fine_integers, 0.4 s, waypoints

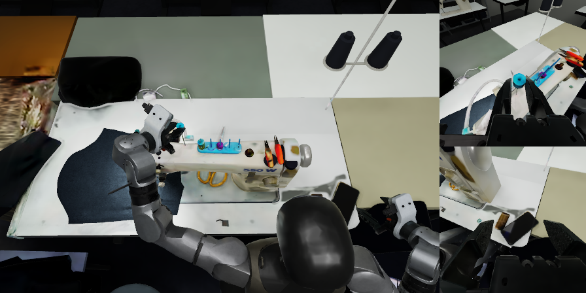R 162 -278 184, 72 32 -61, 37 -93 -5, 82. L 337 267 331, 66 -55 -52, -64 -77 0, 20. Camera -24 157 937, 45 0 -90, 0 -100 0
16171,-27808,18422,-26020,-4708,-12635,8220,33720,26692,33116,23310,-8464,13115,1958

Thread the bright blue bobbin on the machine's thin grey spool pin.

16178,-27813,18430,-26024,-4714,-12641,8220,33940,26652,32239,23331,-8248,13130,0
